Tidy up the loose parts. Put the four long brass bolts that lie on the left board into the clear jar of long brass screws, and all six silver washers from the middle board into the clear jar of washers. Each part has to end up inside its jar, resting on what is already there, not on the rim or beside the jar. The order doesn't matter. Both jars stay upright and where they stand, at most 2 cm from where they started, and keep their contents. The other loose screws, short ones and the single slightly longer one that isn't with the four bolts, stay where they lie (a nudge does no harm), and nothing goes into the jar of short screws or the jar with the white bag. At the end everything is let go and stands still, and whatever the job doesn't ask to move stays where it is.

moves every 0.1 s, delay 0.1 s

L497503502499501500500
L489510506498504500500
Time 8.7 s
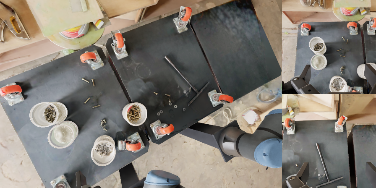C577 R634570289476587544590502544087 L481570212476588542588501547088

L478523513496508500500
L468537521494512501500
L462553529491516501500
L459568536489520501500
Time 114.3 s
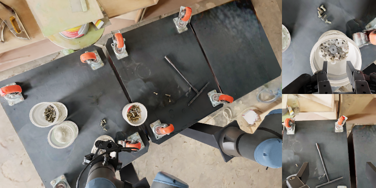C577 R634570289476587544590502544087 L500666193500600500597500476034

L499448501501500500540
L500454500500500500537
L500473500500500500524
L500488500500500500511
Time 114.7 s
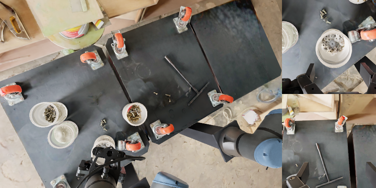C577 R634570289476587544590502544087 L500645193500600500597500476082

hold
hold
hold
hold
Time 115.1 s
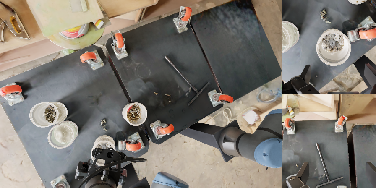C577 R634570289476587544590502544087 L500643193500600500597500476088

hold
hold
hold
hold
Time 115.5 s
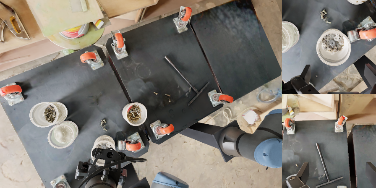C577 R634570289476587544590502544087 L500643193500600500597500476088

hold
hold
hold
hold
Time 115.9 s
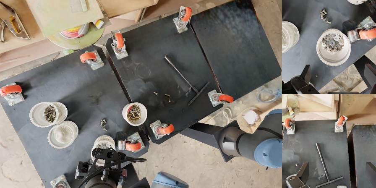C577 R634570289476587544590502544087 L500643193500600500597500476088

done
